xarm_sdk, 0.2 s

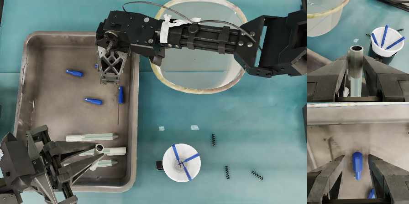R 156 112 15, 0 18 -98, -100 0 0, 27. L -85 105 182, 41 -85 -34, -88 -47 11, 17. Camera -157 -4 812, 26 0 -97, 1 -100 0
right.set_servo_cartesian([156.4, 111.9, 14.8, 179.9, 10.1, -90.3])
right.set_gripper_position(347)
left.set_servo_cartesian([-84.6, 104.5, 181.8, 162.5, -69.4, -45.6])
left.set_gripper_position(211)

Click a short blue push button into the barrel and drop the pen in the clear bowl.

right.set_servo_cartesian([157.8, 110.2, 10.8, 179.9, 9.6, -90.4])
right.set_gripper_position(0)
left.set_gripper_position(0)
